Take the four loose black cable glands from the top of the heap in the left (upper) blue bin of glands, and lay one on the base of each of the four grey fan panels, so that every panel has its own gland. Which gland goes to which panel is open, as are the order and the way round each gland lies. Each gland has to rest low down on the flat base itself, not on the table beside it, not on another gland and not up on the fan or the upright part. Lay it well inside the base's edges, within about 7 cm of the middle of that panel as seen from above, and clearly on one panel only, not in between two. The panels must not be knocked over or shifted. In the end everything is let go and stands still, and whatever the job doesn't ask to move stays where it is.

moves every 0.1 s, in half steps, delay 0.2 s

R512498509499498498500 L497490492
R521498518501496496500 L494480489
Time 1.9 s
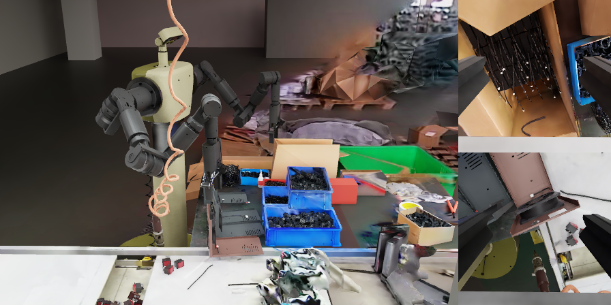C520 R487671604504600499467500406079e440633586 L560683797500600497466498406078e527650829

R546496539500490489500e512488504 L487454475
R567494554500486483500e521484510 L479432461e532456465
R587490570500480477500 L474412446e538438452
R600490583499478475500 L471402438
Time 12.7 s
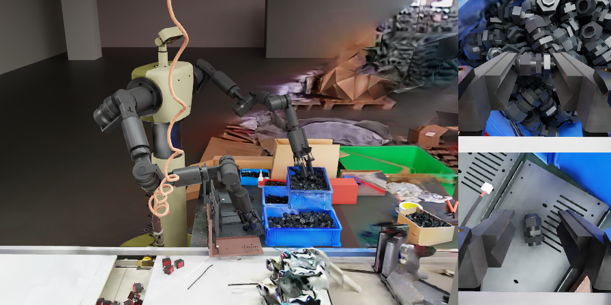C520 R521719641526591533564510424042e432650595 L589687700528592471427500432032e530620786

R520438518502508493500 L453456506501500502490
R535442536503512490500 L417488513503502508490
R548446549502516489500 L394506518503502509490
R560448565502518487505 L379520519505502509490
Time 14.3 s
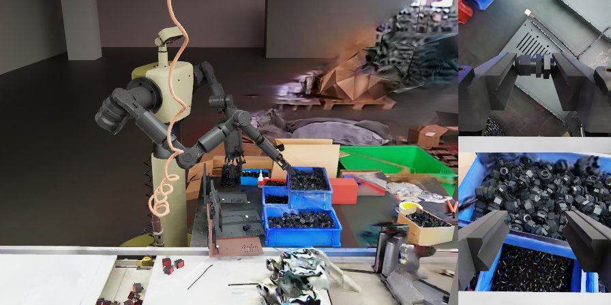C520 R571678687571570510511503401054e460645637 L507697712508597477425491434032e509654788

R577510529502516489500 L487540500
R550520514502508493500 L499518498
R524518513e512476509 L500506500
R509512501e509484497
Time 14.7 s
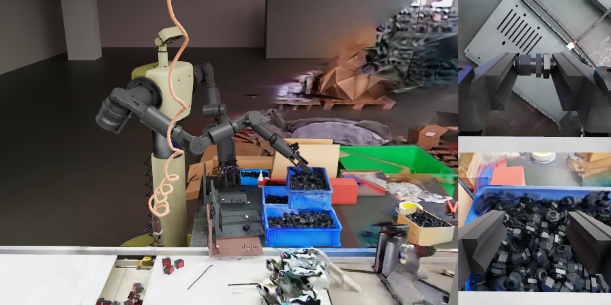C520 R590679694578562502498505400058e465638653 L500708712507597478426490434032e497663789

hold
hold
hold
hold
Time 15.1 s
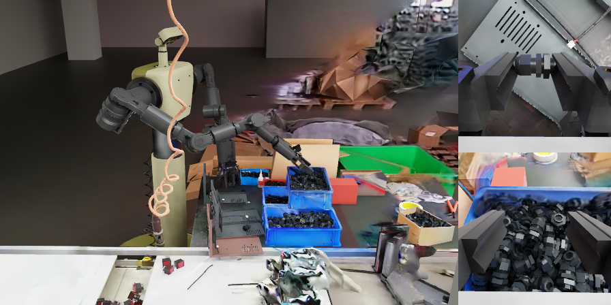C520 R591681694578562502498505400058e466636653 L500708712507597478426490434032e496664789

R504512501500500500488 L502510499
R511522500500500500488 L502520499
R515532501500500500490 L504538499
R516538503 L506552498
R513534502e507482508 L504546501e473520512
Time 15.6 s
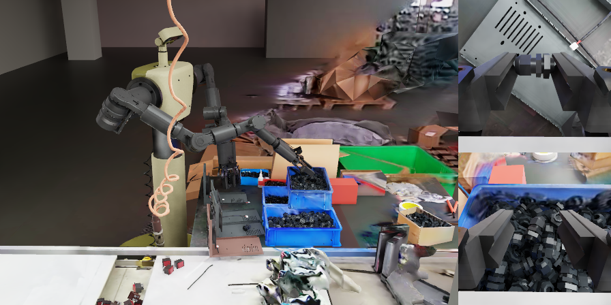C520 R593684694578562502498506400043e466635654 L501711712507597477426490434032e496665790

R511526502e508480505 L502536499e468518505
R507510502 L497528499
L499524498
L500512500
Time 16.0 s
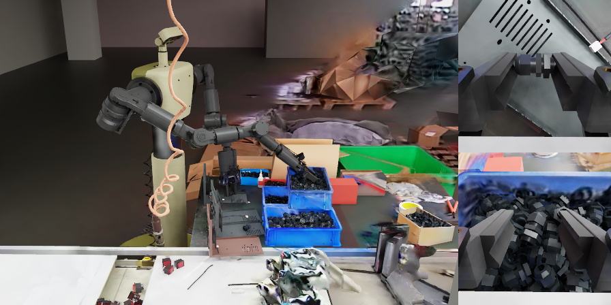C520 R595691694578562501498505400043e467633656 L502720712507597477426490434032e492668793

L500504500e490502497
Le490502495
hold
hold
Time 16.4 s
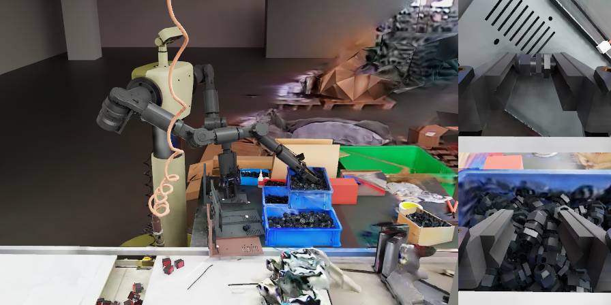C520 R595691694578562501498505400043e467633656 L502722712507597478426490434032e491669794

hold
R500500500500498500460 L500500500501498502516
R500500500500498500460 L501500502501498502516
R500500500500500500468 L500500500500500500515
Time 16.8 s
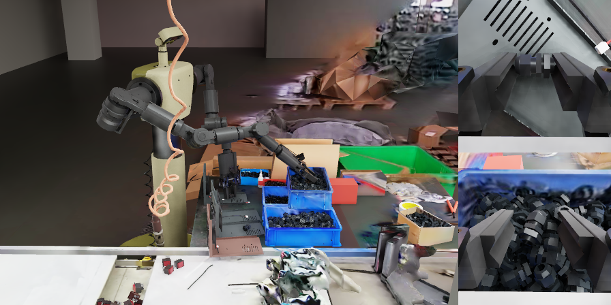C520 R596690694578562502498505400038e467633656 L502722711507597477426490433033e490669794

R499500498498500501483 L500500500500500500507
R500500500498500501483
R500502500501500502483
hold
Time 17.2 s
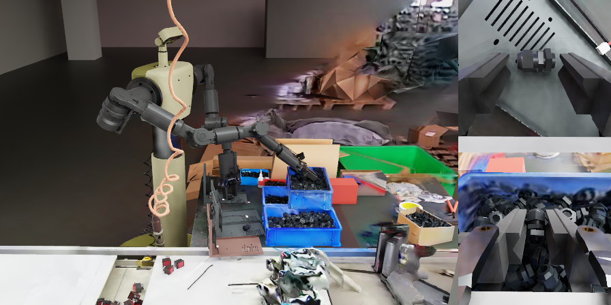C520 R596690694578562502498505400019e467632656 L503722712507597478426490433046e490669793

R500488500 L500492500
R500472500 L500484500
R499444498 L499478503
R499422496 L501474502
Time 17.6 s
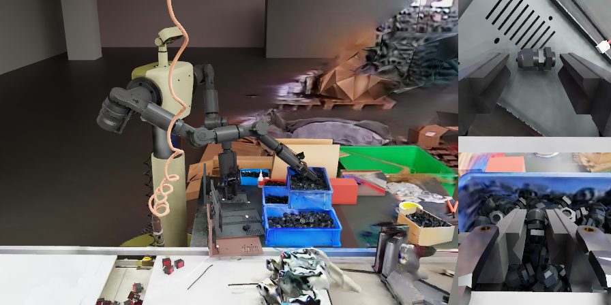C520 R596688694578563502498505400019e468632655 L502721712507597478426490433046e490669793

R481436483501502502490 L503460503e496494482
R464458471500506506490 L506448504500502500500e499488479
R435486449502510510490e494516438 L518444502499506498500
R414502434503512514490e488526421 L532446501497510497500
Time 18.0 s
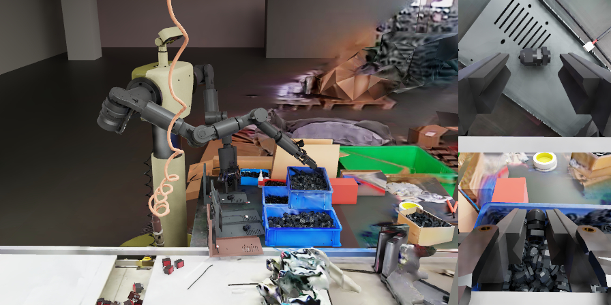C520 R593675692578563501497505400019e469631650 L503714713507597478426490433046e491667791

R402512419500514517490 L547446500497512497500
R398510420502514516490 L558446500498514494500
R398514418502514518490 L572446499495518493500e572460506
R400516413502514518490 L582448498495522493500e583454517
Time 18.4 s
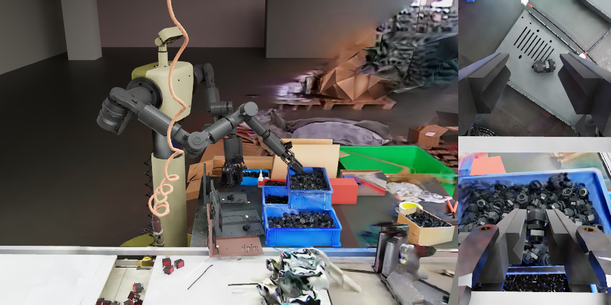C520 R574675679571571496488506401019e466636637 L510702712507597476421491440046e497662788

R404518412502514516490 L591448499495524493506
R407522408504516516490 L591448499495522493506
R412526404504516516490 L596450499495522493506
R416528403502514518490 L597452498495524493500e577434531
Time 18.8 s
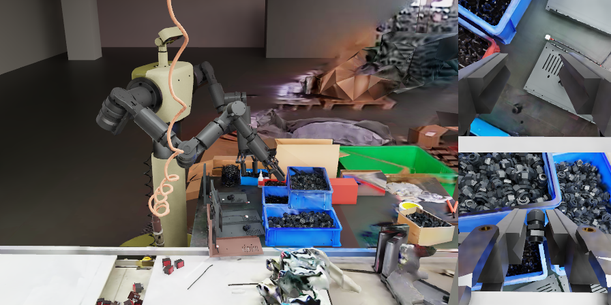C520 R551679659560580490475506403019e459641621 L529690712507595471410494456049e514651791

R421532401502514518490 L602454499495526491500e578428538
R424536398504514516490 L606454499495526491500
R427538395504514516490 L610458498495526491505
R429540394502514516490 L612462497495528491505
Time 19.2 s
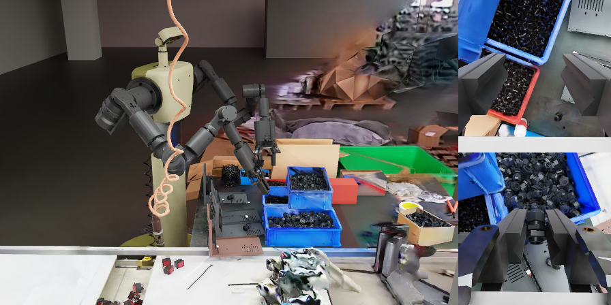C520 R535684641549586486466504406019e451643609 L548682712507594467404498473051e526640796

R432540397502514516490 L613468499493526492506
R433542399504514516490 L610470498493526492505
R450552420502512512490 L592484496495522493505
R468564441501508508490e453502466 L574496494496516495500
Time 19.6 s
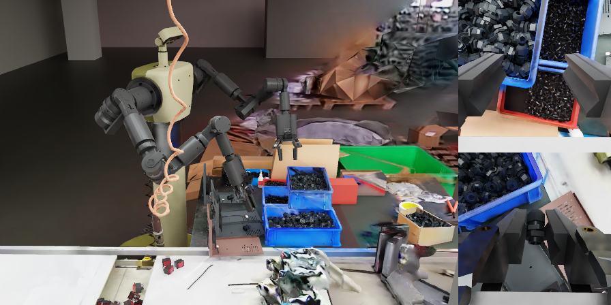C520 R520693620537591483456502410019e440645596 L571675712505592462400504495055e534627799

R486552469e470502481 L542514493497508497500
R497536486 L516522492
R504516499 L502516495
R502504499 L499506498
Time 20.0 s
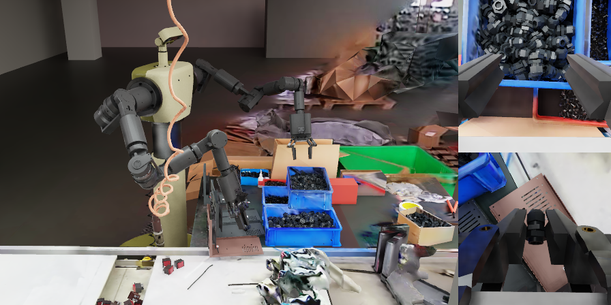C520 R514704609532593482452500412018e431646590 L584676710504591459400507505057e537617797

L500500500
hold
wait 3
R504510499 L501510497500502500484
R506522498 L501518497500502500484
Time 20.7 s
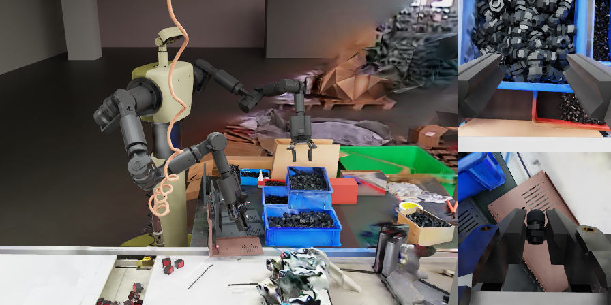C520 R514705609532593482452500412019e430647590 L584677710504591459400507505057e536618797

R508540497 L501530496500500500487
R509556497 L500538494
R508552497 L500540494
R506540498 L501538491
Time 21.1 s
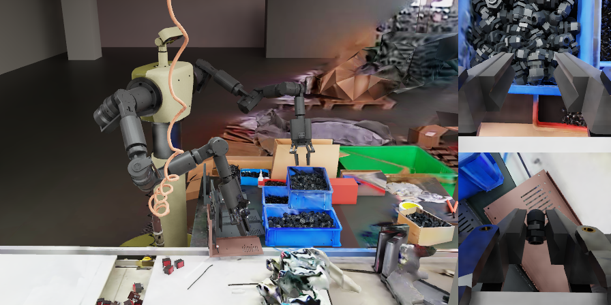C520 R516713609532593483452500412018e429649591 L585683709504591459400507505038e536620796

R504530499 L500532494
R502524499 L501524496
R502514499 L501514497
R500504500
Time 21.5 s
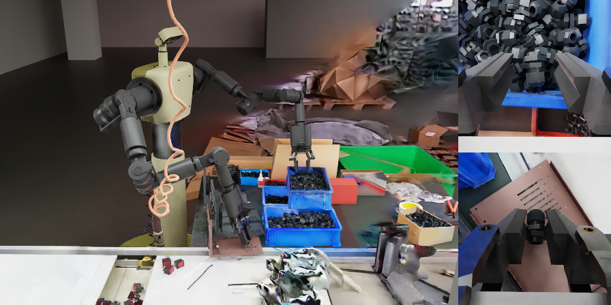C520 R517720608532593483452500412018e428651593 L585689708504591459400507505038e535622795

hold
hold
hold
R502500499500500500525 L500500500500500500461
R502500499500500500525 L500500500500500500461
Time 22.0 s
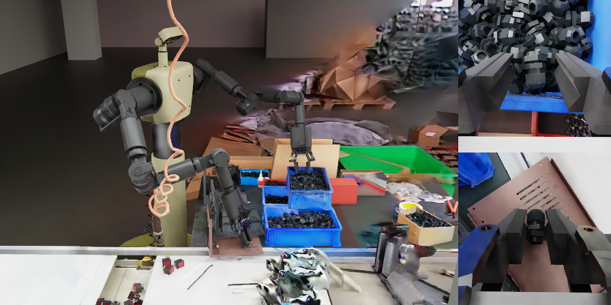C520 R517720608532593483452500412018e428651593 L585690708504591459400507505038e534622795

R500502500500500500523 L500500500500500500472
R500500500500500500508 L500500500500500500483
L500500500500500500483
L500500500500500500483
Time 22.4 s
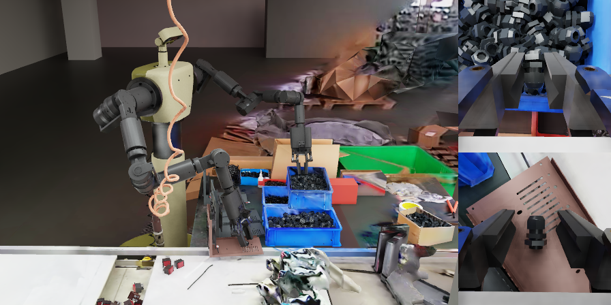C520 R517720608532593483452500412041e428651593 L585690708504591459400507505018e534622795

hold
R498486501 L500486500
R496472501 L500470500
R495440504500496500500 L498442501
R493416505500494500500 L495420498
R499406509501474502512 L473436484498502501490
